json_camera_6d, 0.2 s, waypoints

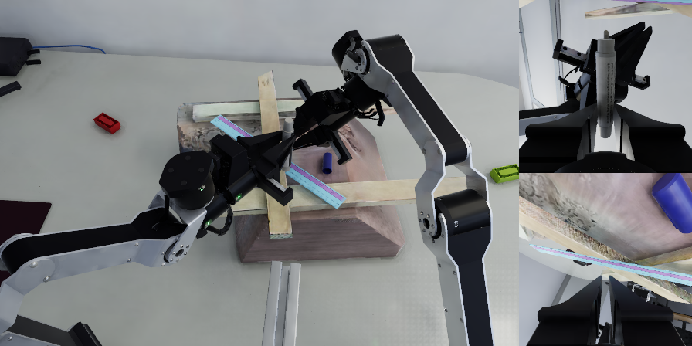R 49 -48 739, -73 52 45, 46 85 -24, 8. L 43 -55 645, 72 -59 36, -68 -53 51, 15. Camera 777, 0 -62 -79
{"right": {"position": [0.049, -0.048, 0.739], "rotation": [0.510, -0.032, 0.859, 0.460, 0.854, -0.242], "gripper": 0.008}, "left": {"position": [0.043, -0.055, 0.645], "rotation": [0.106, 0.614, 0.782, -0.684, -0.526, 0.506], "gripper": 0.015}}

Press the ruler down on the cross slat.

{"right": {"position": [0.104, -0.048, 0.707], "rotation": [0.521, 0.157, 0.839, 0.134, 0.956, -0.263], "gripper": 0.020}, "left": {"position": [0.048, -0.086, 0.663], "rotation": [0.046, 0.802, 0.595, -0.785, -0.339, 0.518], "gripper": 0.000}}
